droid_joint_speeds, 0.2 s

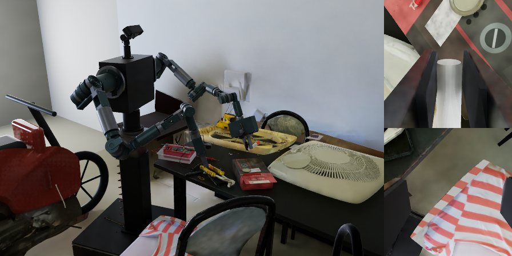R joints -49 63 61 -99 42 102 9, 536 -266 189, 29 14 -95, 43 -90 0, 59. L joints -146 -104 149 -46 -32 64 55, 694 15 170, 39 -27 -88, -86 24 -45, 16. Camera 979 -1680 897, -32 88 -34, 94 34 0

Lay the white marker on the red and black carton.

[0.00, 0.00, 0.00, 0.00, 0.00, 0.00, 0.00, 0.27, 0.16, -0.23, -0.09, 0.28, -0.06, -0.41, 1.15, 1.00]
